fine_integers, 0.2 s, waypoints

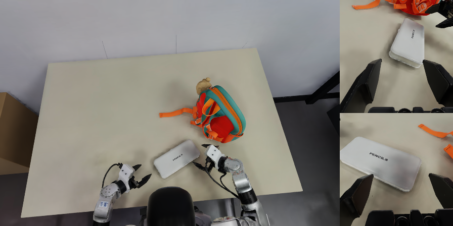R 285 -126 71, 49 71 -50, 82 -57 -1, 81. L 231 111 78, 54 -74 -40, -69 -66 28, 57. Camera 56 14 1012, 42 -3 -91, -7 -100 0
28472,-12641,7119,-21146,-10896,-12031,8080,23080,11053,7781,20933,-6771,11607,5709

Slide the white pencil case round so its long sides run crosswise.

28344,-12942,6338,-21400,-10844,-11957,8080,22752,9435,7270,20753,-6649,11107,5577
